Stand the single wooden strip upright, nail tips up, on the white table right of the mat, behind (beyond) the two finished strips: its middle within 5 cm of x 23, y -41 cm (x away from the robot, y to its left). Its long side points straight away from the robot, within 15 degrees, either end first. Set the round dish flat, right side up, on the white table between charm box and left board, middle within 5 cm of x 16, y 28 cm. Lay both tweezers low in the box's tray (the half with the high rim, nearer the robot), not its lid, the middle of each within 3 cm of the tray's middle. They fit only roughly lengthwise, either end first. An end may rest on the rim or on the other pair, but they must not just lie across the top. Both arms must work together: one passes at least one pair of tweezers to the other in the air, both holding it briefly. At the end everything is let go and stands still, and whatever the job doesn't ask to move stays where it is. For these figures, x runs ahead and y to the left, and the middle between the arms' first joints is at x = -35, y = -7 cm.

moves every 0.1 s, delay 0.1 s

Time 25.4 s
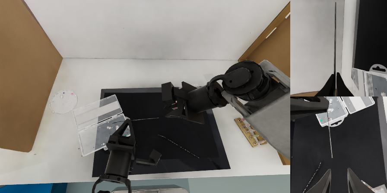C562 R522600288445584505502496600023e623575207 L491605284515521597503598478004e415573150

R552530449500528511500e508507372 L484503494477499497497
R558535442501533513500e500502352 L481502496478498498497
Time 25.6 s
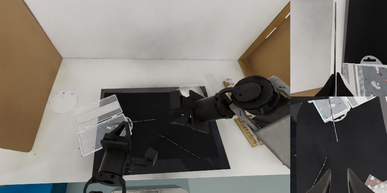C562 R525603284443582508509497600023e625576197 L489606282515538591507592461004e412572150

R560537438502535513500e492497344 L479502498478498498497e489494508
R563540433502537514500e485490335 L482503498478498497497e493497509
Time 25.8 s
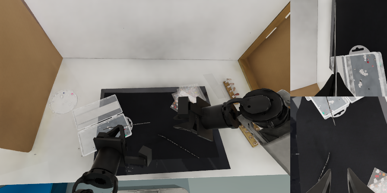C562 R529605281441580513516496599023e625577189 L485609280514554583509583445004e408570151

R562540433502536513500e481486339 L483503498479498496497
R561539433501536513500e477481343 L486506495477498496497
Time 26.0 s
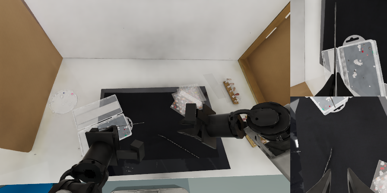C562 R532607278439577517523497597023e625578179 L481610279515566573512572432004e407569153

R557534440501532510500e479480362 L483506497477498497497
R551530447500528508500e482480381 L480503502479498497497e498501519
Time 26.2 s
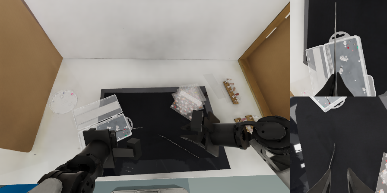C562 R535610275437575522530497595023e624578170 L479612276518578560515558420004e405569156

R545525453500524506500e485480399 L481503501479498496497e501503518
R537521460500519505500e487482418 L483506499478497496497
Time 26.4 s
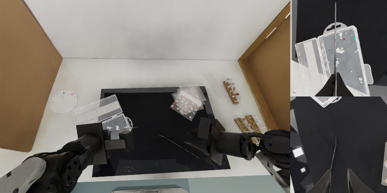C562 R538612271437573527537498593023e623578161 L474612276519586547518544412004e403568161

R529516467499515503500e490484437 L487509494476498495497
R520512475499510502500e493488456 L483506499478498496497
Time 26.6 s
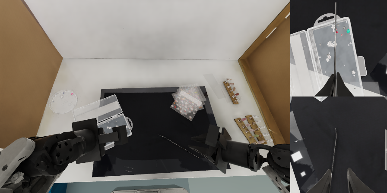C562 R543614268438571533545498589023e622576151 L473615273523592531520526406004e403569165

R509507483499505501500e495493474 L480503504482498498497e500501521
R500503491 L483503504484498498497e504503517
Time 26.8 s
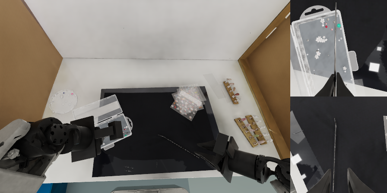C562 R547617263440571536550499586023e621574144 L469616272525595515522510403004e402568170

R498498500 L493502503492498498497
R498497502
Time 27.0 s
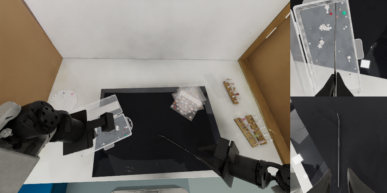C562 R547618262440571536551500586023e620573141 L465616274525596509523503403004e402569173

R499497502 L502500499
R499498501
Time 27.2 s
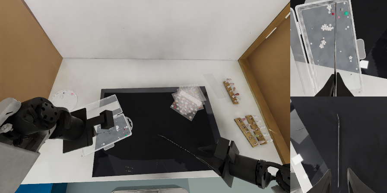C562 R547617262440571536551500586023e620573142 L465616274526596507524500403004e402569174

hold
hold
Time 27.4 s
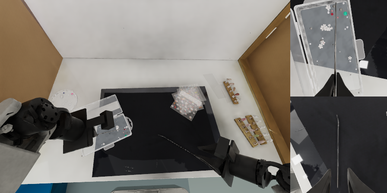C562 R547617262440571536551500586023e620574142 L465617274526596507524500403004e402569174

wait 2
R489506505 L502506498500501500497
R478512511 L504512497500502500497
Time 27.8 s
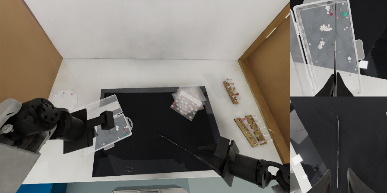C562 R547617262440571536551499586023e620574142 L466617274527596507524500403004e403569174

R474517515500501501495 L505516496
R479520516500502501495 L502517497
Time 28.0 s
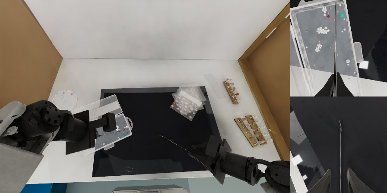C562 R541619264439571536550500586022e617576145 L467619273527596506522500402004e403570173

R484520513 L500514499e512509493
R487517512 L499512500e513509494
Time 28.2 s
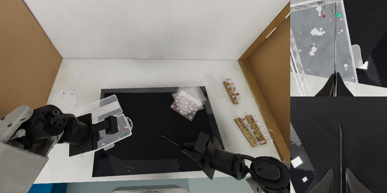C562 R537623267439570536551500586019e613579147 L468622273527596506522500402004e405571172

R490512508 L502510499
R493509506 L501508499
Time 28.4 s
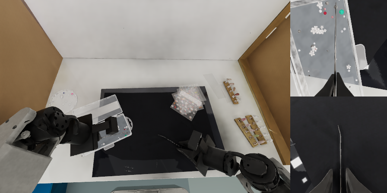C562 R535626268439570537552500586019e611580149 L468624273527596507522500403004e407572171

R497507502500500499481 L499505500500501500514
R499506500499500499481 L498502501500501500511
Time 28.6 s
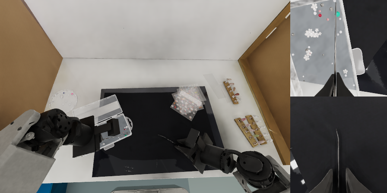C562 R534626270439570537551500586012e610581150 L469626272528596506522500402004e408573170

R502506499499501499494 L498500502500500500508
R502505499499501499495 L499500502
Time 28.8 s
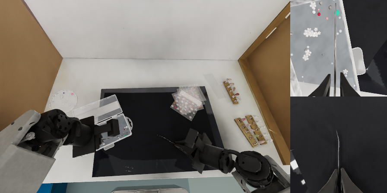C562 R533626270438569537551500586005e609581150 L468626272528596505521499402013e408573170

R502505499499501499495 L498500501
R502505500 L498500501
R502497500 L499490501
R502489499 L499480501
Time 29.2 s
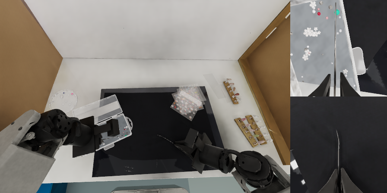C562 R533626270438570537551500586005e609581150 L468626272528596505521499402013e408573170

R497478500 L499471501e495497503
R492470501 L498468501e494496505
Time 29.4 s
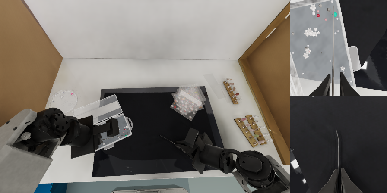C562 R533626269440571537552501585005e609581150 L468624271528596505521498402013e407572171

R494479501 L499480502
R497492501 L500493501
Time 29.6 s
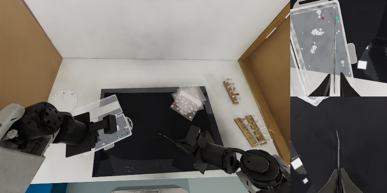C562 R532619270440570537553500585005e609581150 L468616272528596505522499402013e406572171

hold
hold
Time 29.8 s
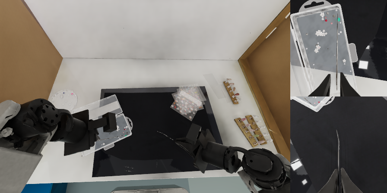C562 R531618270440570538553500585005e609581151 L468615272528596506521500402013e406571172

hold
hold
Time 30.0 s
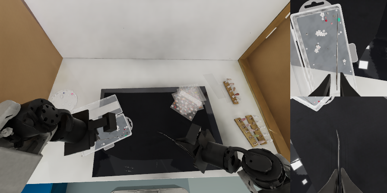C562 R531618270440570538553500585005e609581151 L468615272528596506521500402013e406571172

R488496501500496500495 L498488492501495496500
R477493503500493500495 L496475485502489492500
R463489509501489500495 L492470468504485488505
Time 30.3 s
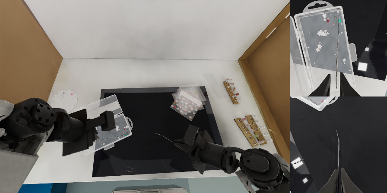C562 R528618269438571535549501587005e609582153 L467611272531595509527500404013e406571169

R459488514501488499495 L492475454504483486505
R451490516501486500495 L490479440505479482515e548501390
